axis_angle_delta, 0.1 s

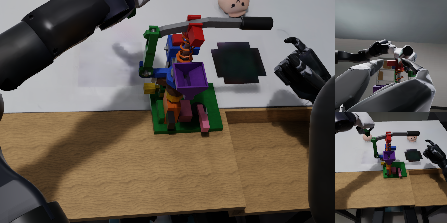R 485 -161 313, -3 79 61, 100 -1 6, 30, tips -4 95 168, -4 143 185, -16 93 120, -33 96 122, -55 97 120. L 584 154 316, 37 33 -87, 65 -76 -1, 17, tips 0 114 157, 0 155 167, 8 104 106, 27 105 107, 46 109 110. Camera 3 195 849, 53 -16 -83, -9 -99 13

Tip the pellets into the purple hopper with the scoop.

right position: 0.0 0.0 0.0; rotation: -0.31 -0.15 -0.94 0.1; gripper: 3.5; thumb: 0.0 0.1 0.0; index: 0.0 -0.1 0.0
left position: -3.2 -2.1 4.2; rotation: 0.01 -0.20 -0.98 4.6; gripper: 0.0; index: 0.0 0.0 0.0
